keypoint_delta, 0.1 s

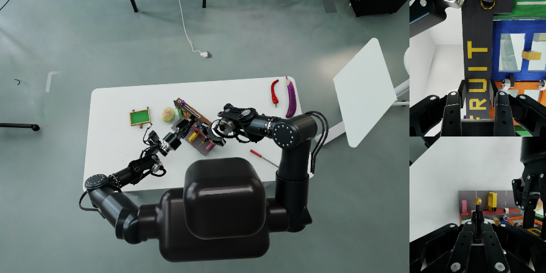R 7 1003 324, -29 96 7, -73 -26 63, 6. L -61 999 413, 65 0 76, 0 100 1, 37. Camera 1214, -1 95 31, 100 1 0

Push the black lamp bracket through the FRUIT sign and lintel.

R499499501512504493493497510 L500500500499514500500486500
